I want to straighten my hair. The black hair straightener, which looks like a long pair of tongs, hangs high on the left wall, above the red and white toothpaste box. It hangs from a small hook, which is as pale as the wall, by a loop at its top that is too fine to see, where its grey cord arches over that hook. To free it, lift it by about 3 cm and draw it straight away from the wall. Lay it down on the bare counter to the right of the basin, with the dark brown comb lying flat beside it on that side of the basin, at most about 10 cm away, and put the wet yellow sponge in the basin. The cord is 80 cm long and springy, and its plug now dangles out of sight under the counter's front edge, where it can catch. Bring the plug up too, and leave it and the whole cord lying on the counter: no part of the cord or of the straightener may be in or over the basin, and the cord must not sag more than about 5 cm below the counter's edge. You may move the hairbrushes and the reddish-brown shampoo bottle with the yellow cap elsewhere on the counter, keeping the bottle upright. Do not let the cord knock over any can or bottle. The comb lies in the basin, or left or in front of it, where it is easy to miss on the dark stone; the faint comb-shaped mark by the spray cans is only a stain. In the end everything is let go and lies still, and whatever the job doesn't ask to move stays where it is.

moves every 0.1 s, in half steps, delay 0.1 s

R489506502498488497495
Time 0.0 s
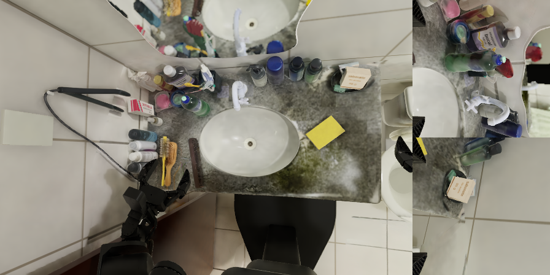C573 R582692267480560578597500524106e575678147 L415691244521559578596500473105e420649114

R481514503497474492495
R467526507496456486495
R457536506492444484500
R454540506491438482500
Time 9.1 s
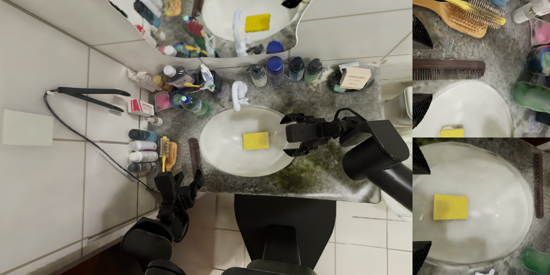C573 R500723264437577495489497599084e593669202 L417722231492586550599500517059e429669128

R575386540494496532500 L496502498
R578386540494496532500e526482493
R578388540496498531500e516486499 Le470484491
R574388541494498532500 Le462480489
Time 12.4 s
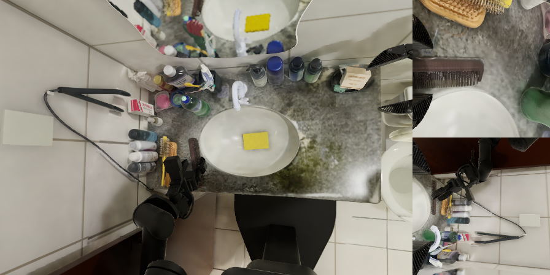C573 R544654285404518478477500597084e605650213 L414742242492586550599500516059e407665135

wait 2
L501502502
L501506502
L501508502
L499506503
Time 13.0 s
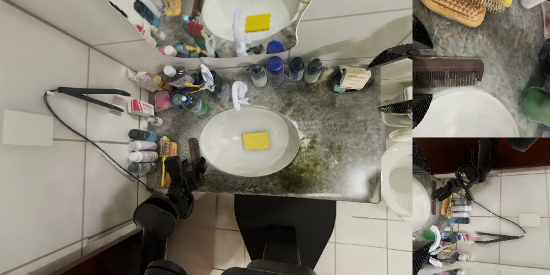C573 R544654285404518478477500597084e605650213 L414742242492586550599500516059e407665135

L499506503
L498506501
L500508500
L500500500
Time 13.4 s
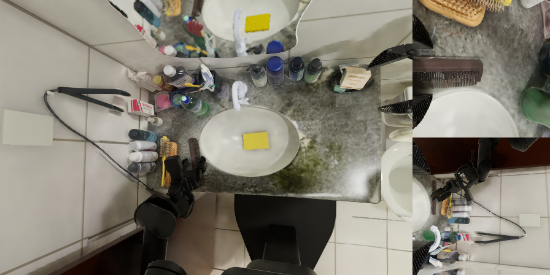C573 R544654285404518478477500597084e605650213 L414743243492586550599500516059e407665136

L500500500
L500498500
hold
hold
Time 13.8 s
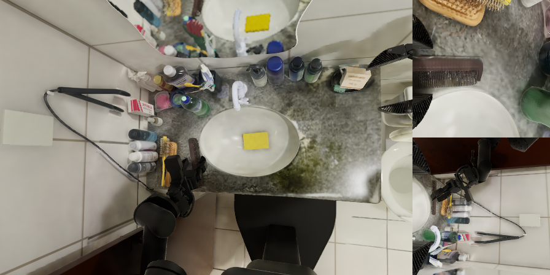C573 R544654285404518478477500597084e605650213 L414743243492586550599500515059e407666136

hold
L498498501503500501463
L498498501503500501463
L501502497500500500471
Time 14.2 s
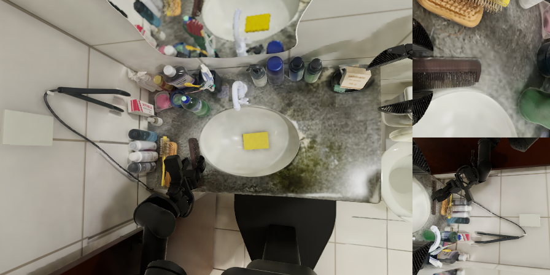C573 R544654285404518478477500597085e605650213 L414742244492586551599500516045e407665136

L502504496499500498485
L502504496500500500485
L501504497500500500485
L511482498
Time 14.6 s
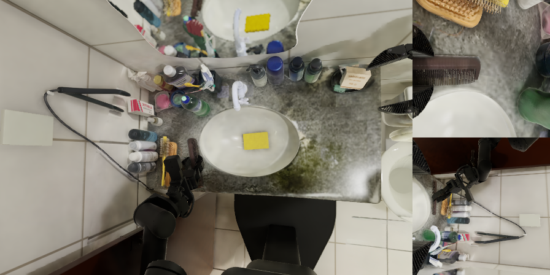C573 R544654285404518478477500597085e605650213 L414742244492586551599500516038e407666136

L518458498
L541424512
L558404520503500498490
L598428534505502492490
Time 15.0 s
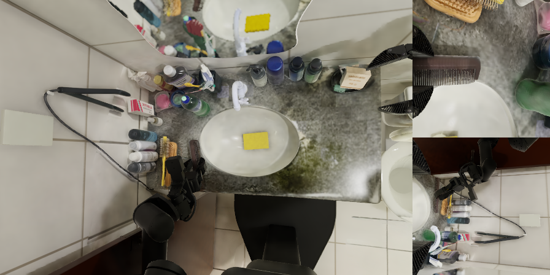C573 R544654285404518478477500597085e605650213 L420734242493587548599500515038e411668137

L619460545508502490490e536544548
L646482542505506485490e529536548
L644492536503508486490
L646494539503506486490
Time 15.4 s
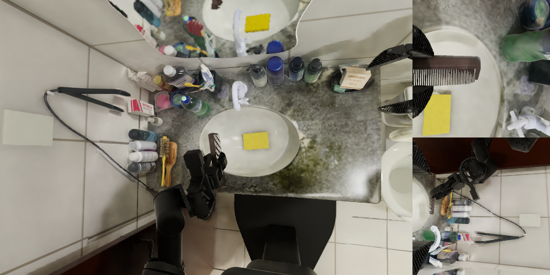C573 R544654285404518478477500597085e605650213 L444727248500586550599493513038e420677146

L647494536503504486490
L648492538503504486490e538526556
L645492537503504486490e529522560
L645494533503506486490
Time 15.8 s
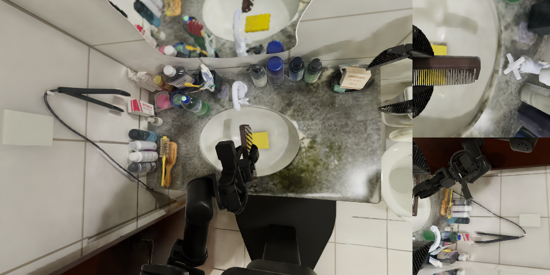C573 R544654285404518478477500597085e605650213 L473726255509585551598484510038e432683155

L645494530503502486490
L644500517503490486490
L645504504505480485490e551502517
L646514480504470483490e527502520
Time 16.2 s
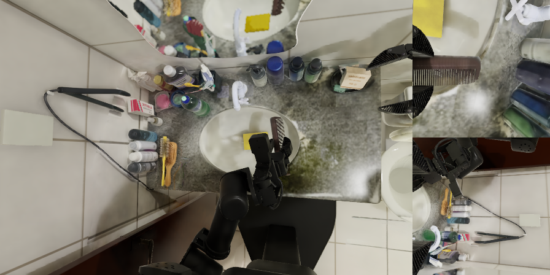C573 R544654285404518478477500597085e605650213 L501726260514583554596475513038e444685163

L636522467503462486490
L624530460502462489490
L613530465503466491490e526502621
L575540480504482495490
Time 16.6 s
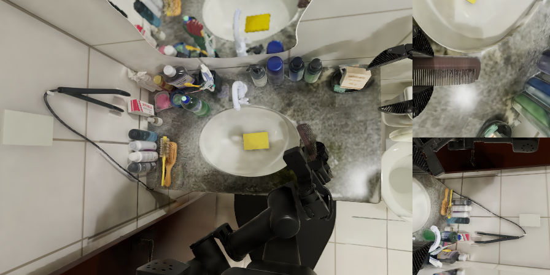C573 R544654285404518478477500597085e605650213 L526731254507582557586466539038e449686172

L546548494507494500490e511490609
L520536501
L510518508
L504504507
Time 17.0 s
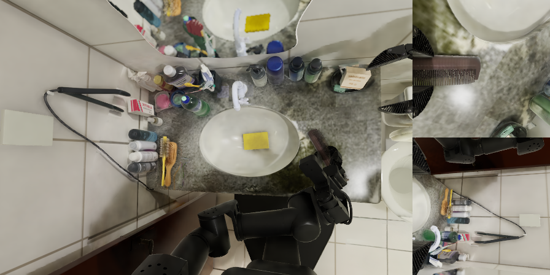C573 R544654285404518478477500597085e605650213 L534740252504581559583464543038e451684190

L502498506
hold
hold
L499496503
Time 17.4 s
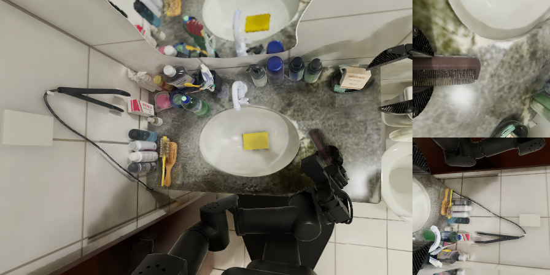C573 R544654285404518478477500597085e605650213 L535740252504580559584464542038e451684194

hold
hold
hold
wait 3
L500498500500500500529
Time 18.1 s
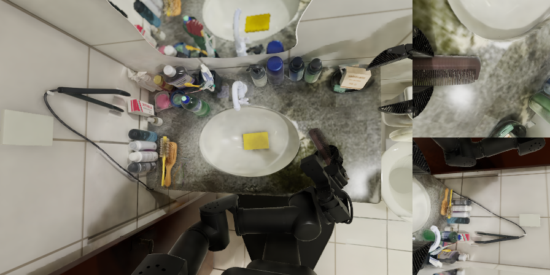C573 R544654285404518478477500597085e605650213 L535740253504580560583464542038e451684194

L498498501500500500529
L490480506501504502525
L479462511502506506510
L466426524505510508500
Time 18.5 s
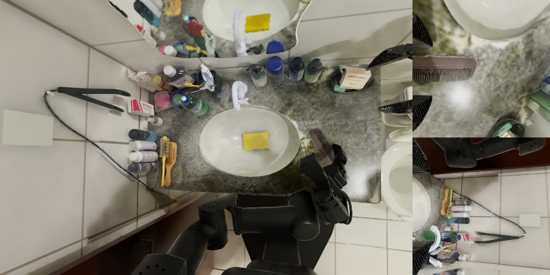C573 R544654285404518478477500597085e605650213 L533737253504580560584465541064e449684194

L458402531506514510500e459508484
L448392538509512511500e480522413
L435400532506506510500
L421408532508504512500
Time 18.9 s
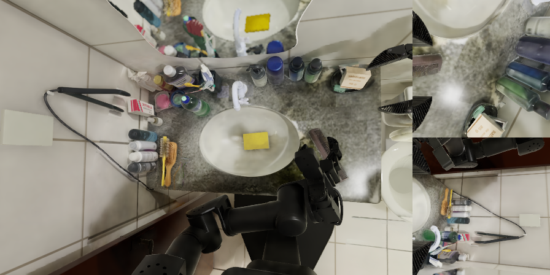C573 R544654285404518478477500597085e605650213 L525718259503576565591471530065e444685190

L412406537511502514500
L402412539517498515500
L397414540520496516500
L393416540524496518500
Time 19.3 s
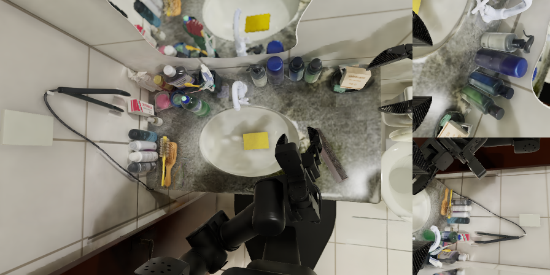C573 R544654285404518478477500597085e605650213 L507699267496569572594479525065e445686177

L393416540524496518500
L391416541525496520500
L392412543525496520500
L389412543525494520500
